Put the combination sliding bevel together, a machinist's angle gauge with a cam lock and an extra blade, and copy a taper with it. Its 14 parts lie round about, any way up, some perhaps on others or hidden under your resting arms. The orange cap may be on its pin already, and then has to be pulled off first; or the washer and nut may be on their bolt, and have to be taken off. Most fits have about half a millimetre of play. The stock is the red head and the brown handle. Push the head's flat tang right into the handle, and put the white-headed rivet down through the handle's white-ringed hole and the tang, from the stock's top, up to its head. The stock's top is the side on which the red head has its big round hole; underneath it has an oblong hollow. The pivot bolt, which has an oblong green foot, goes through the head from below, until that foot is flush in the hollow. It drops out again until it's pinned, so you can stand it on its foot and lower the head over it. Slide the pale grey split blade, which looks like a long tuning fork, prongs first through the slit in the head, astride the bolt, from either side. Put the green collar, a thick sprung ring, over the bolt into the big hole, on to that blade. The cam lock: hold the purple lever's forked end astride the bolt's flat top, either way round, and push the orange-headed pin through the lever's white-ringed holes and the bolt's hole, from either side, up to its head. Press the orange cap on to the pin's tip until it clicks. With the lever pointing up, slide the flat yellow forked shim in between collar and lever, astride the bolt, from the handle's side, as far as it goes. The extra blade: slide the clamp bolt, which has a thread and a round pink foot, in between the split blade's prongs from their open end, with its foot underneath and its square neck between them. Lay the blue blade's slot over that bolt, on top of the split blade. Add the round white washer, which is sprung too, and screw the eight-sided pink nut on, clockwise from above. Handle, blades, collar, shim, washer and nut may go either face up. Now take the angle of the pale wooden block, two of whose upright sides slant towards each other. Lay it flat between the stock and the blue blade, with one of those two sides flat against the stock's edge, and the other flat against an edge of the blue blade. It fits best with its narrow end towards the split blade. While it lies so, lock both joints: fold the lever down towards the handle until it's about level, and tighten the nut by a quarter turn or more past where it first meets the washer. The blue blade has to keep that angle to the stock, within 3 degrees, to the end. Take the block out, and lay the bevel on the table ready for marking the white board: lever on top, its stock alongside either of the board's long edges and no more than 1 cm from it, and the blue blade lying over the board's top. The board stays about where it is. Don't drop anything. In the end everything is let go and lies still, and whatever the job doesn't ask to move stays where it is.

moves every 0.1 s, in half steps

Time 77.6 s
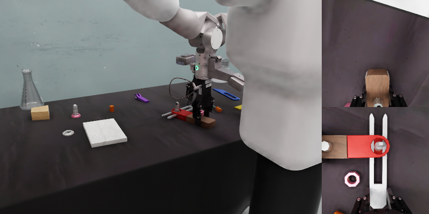C520 R531588498477595478429499571034e608487473 L537591464500600500431500428042e483484413

R487498487
R486498486
R487498487
R487498487
